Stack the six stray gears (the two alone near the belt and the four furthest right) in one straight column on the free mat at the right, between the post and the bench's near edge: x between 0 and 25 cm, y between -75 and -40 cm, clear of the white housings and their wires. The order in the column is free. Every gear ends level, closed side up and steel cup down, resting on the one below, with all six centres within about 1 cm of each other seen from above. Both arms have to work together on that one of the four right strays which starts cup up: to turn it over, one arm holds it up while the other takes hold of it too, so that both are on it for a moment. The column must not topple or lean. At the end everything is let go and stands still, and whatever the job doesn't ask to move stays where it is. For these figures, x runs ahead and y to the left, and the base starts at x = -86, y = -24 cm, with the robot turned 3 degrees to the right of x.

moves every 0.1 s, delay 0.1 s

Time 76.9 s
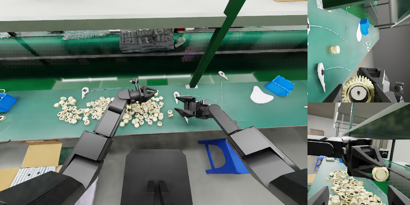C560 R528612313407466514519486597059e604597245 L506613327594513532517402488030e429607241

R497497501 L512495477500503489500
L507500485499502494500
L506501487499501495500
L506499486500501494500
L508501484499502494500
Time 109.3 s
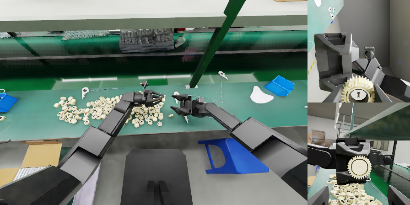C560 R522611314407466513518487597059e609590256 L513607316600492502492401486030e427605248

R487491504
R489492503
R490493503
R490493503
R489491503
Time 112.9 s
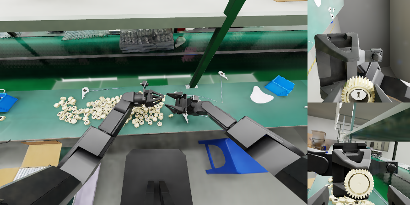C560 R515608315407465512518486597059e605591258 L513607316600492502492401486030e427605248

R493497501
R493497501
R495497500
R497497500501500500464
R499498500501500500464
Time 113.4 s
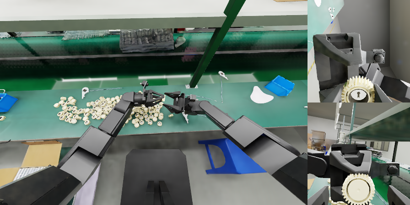C560 R513608316407466512518486597045e604592258 L513607316600492502492401486030e427605248

R500497499500500501478
R500498499500500501494
R500498499500500501494
R500498499501500500494
R500498499501500501504
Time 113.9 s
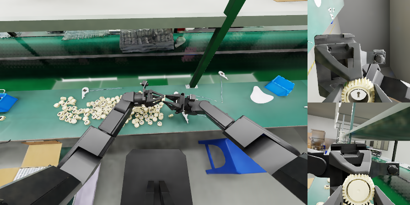C560 R512607316407466512518486597030e604592258 L513607316600491502492401486030e427605248

hold
L501502499
L500502499
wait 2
L501502500
L500502500
L500503500500500500531
L500503500499500500531
R500505500 L500504500499500500520
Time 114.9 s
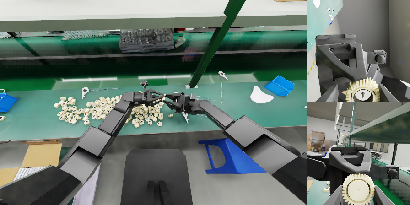C560 R512605316408464511518485597030e604592258 L514606316600491502492401485058e427605248

R501509501498501498500 L500503500
R501508501 L500503500
R501507501
R501505501
R503504500 L497502500
R507503499 L494502501
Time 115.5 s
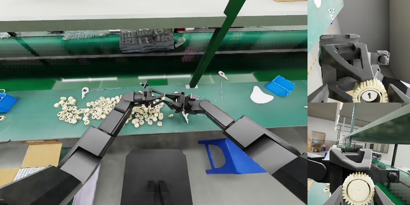C560 R512605316407464511518485597030e605592258 L513607317600491502492401486060e427605248

R515504497499500498500 L485503503
R522504496 L477504504
R530507498498501494500 L466506506
R530509500496502491500 L456507507
R521504499498502494500 L466507506500498502500
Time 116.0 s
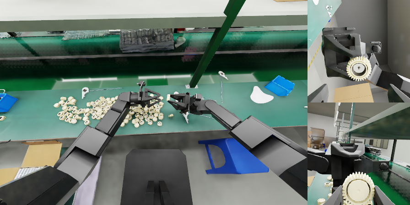C560 R521607316405471514519487597030e610589256 L505607317600490500490402486060e423604247

R517504500498502493500 L467507503
R516507501496502490500 L464506500
R520506502496501490500 L460509500
R522506503496502489500 L456512500498497502500
R520507504496502488500 L458511498
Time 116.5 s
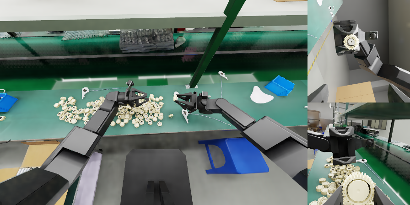C560 R529611318403488520521491597030e617583254 L490608317600490500490402485060e415601245

R520504503497502490500 L459510499
R524506506496503487500 L458511500
R527507507495503484500 L457510499
R529507507495503483500 L465510499
R529504510495503484500 L474508499
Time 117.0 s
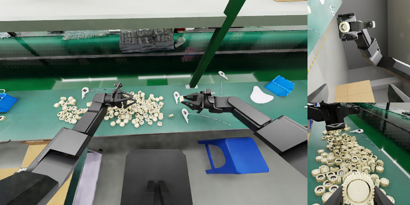C560 R541617320405516525525497597030e623577252 L473611317600491500491401486060e409597243

R528502512496502484500 L487505499e491496498
R528504511496503483500 L492504499e492496499
R529505510495503483500 L494505497
R529506508495502484500 L496504498
R528506510495503484500 L497503498
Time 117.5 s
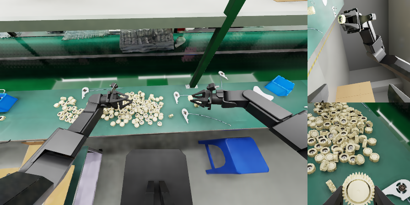C560 R554621325415545527530499595030e629569253 L470611316600491501491401486060e406596242

R529508510494503483500 L497503498
R530509509494503483500 L497503498
R531508512495504483500e504491505 L498502499
R534510512494504482500e503492505 L500502499
R532509512494505483500 L500502499
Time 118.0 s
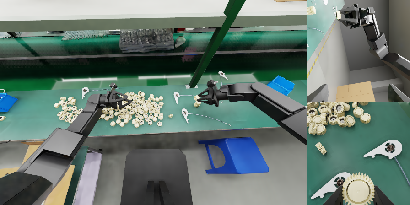C560 R567626327435572523535502594030e631564256 L469612316600491501492401486060e405596242

R532506514495505483500 L500502499
R530508510495504485500 L500502499
R522506507497503490500 L500502499
R518508507497503492500
R516510506497502492500
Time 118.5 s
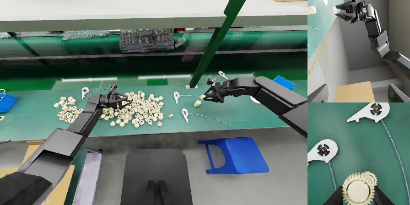C560 R578630331454586520539500592030e631561259 L469612316600491501492401486060e405596242

R514510508498502493500
R509510507499502495500
R503510506499501497500
R500510504
R501509505500500497500
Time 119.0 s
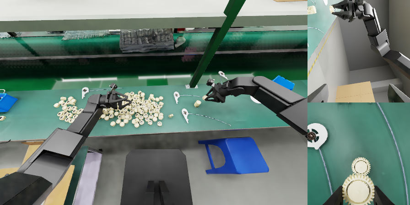C560 R582634333460590518542500591030e630561261 L469612316600491501492401486060e405596242

R502506504
R499506504
R500507504
R500506504
R500504503
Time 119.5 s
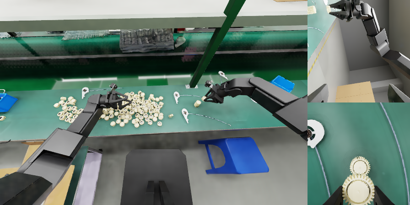C560 R582637333462591518542500591030e629562262 L469612316600491501492401486060e405596242

R501502503
R501502503
R501502503
R501502503
R500501503
hold
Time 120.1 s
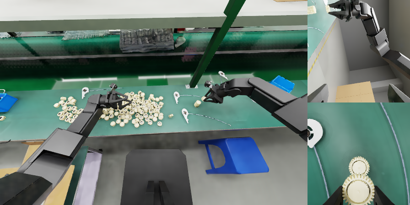C560 R582637334462591518542499591030e628563262 L469612316600491501492401486060e405596242

hold
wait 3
R499503500
R498506500
R496512501
R495517501
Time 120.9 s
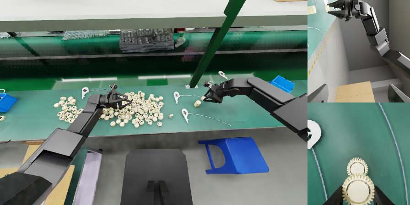C560 R581638334463591519542498591030e628563263 L469612316600491501492401486060e405596242

R497513499
R498512499
R500513499
R498515499
R497512498
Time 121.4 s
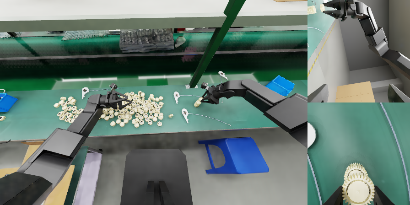C560 R579643335462591519542498591030e625566265 L469612316600491501492401486060e405596242

R499511498
R500511498
R499512498
R499509497
R499507497
